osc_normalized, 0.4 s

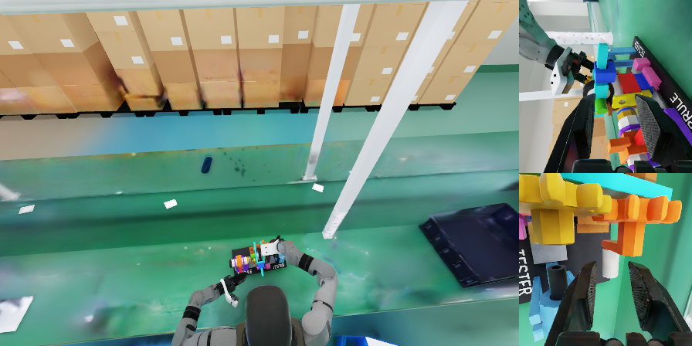R 377 -57 97, 44 32 -84, 86 10 50, 28. L 238 78 109, 41 -89 -18, -7 16 -98, 36. Camera -47 25 1129, 66 -4 -75, -7 -100 -1

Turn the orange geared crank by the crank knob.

[0.013, 0.011, -0.031, 0.000, 0.000, 0.000, 0.33, 0.000, 0.000, 0.000, 0.000, 0.000, 0.000, 0.12]
